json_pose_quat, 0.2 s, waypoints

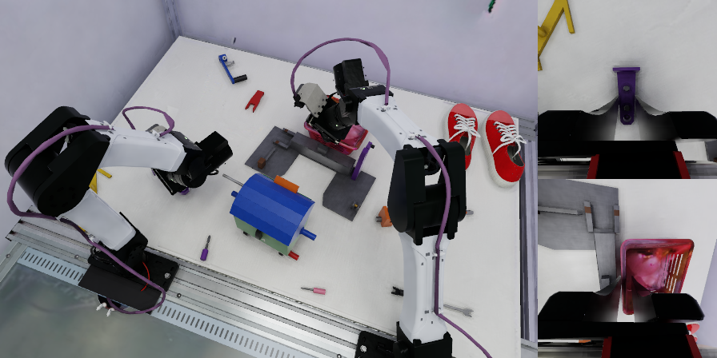R 462 -15 62, 29 46 -84, 95 -20 23, 19. L 228 322 20, 32 70 -64, 91 -40 1, 31. Camera -153 -67 800, 50 17 -85, 33 -94 1
{"right": {"position": [0.462, -0.015, 0.062], "rotation": [0.081, -0.723, -0.629, -0.274], "gripper": 0.019}, "left": {"position": [0.228, 0.322, 0.020], "rotation": [0.226, -0.758, -0.497, -0.356], "gripper": 0.031}}

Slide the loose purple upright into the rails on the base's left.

{"right": {"position": [0.457, -0.019, 0.094], "rotation": [0.077, -0.723, -0.628, -0.277], "gripper": 0.020}, "left": {"position": [0.232, 0.335, 0.048], "rotation": [0.225, -0.758, -0.497, -0.357], "gripper": 0.000}}
